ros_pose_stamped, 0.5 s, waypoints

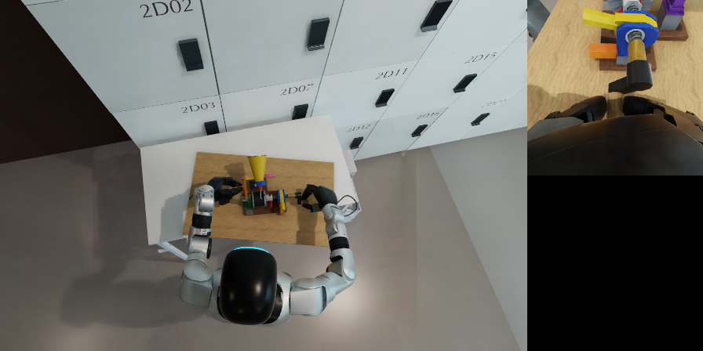R 336 -158 46, -9 71 -70, 98 17 4, 15, tips -26 75 134, -26 96 126, -55 42 57. L 346 76 115, 18 -98 -3, 74 15 -66, 14, tips 24 71 127, 29 94 125, 56 43 50. Camera -14 -21 1181, 36 2 -93, 8 -100 1
right_pose: {position: {x: 0.3359, y: -0.1582, z: 0.0461}, orientation: {x: -0.587, y: -0.711, z: -0.263, w: 0.283}}
right_gripper: {position: 0.0149}
right_thumb: {thumb_x: -0.0260, thumb_y: 0.0747, thumb_z: 0.1335}
right_index: {index_x: -0.0255, index_y: 0.0956, index_z: 0.1257}
right_middle: {middle_x: -0.0554, middle_y: 0.0418, middle_z: 0.0567}
left_pose: {position: {x: 0.3458, y: 0.0757, z: 0.1149}, orientation: {x: 0.238, y: 0.677, z: -0.605, w: 0.344}}
left_gripper: {position: 0.0135}
left_thumb: {thumb_x: 0.0244, thumb_y: 0.0708, thumb_z: 0.1267}
left_index: {index_x: 0.0292, index_y: 0.0935, index_z: 0.1250}
left_middle: {middle_x: 0.0563, middle_y: 0.0426, middle_z: 0.0500}

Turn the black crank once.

right_pose: {position: {x: 0.3724, y: -0.1560, z: 0.0391}, orientation: {x: -0.588, y: -0.712, z: -0.262, w: 0.280}}
right_gripper: {position: 0.0000}
right_index: {index_x: -0.0256, index_y: 0.0957, index_z: 0.1257}
left_pose: {position: {x: 0.3458, y: 0.0759, z: 0.1149}, orientation: {x: 0.232, y: 0.678, z: -0.608, w: 0.343}}
left_gripper: {position: 0.0000}
left_index: {index_x: 0.0293, index_y: 0.0939, index_z: 0.1251}
